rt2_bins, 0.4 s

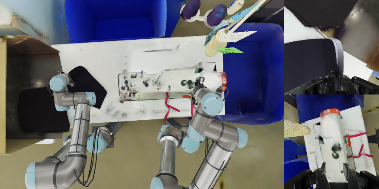R 344 -264 457, 25 -4 -97, -95 17 -26, 44. L 432 505 158, 21 19 -96, 72 63 28, 9. Camera 293 3 1459, 2 0 -100, 0 -100 0

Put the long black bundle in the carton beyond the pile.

0 128 128 128 128 128 128 123 155 153 92 115 143 128 255
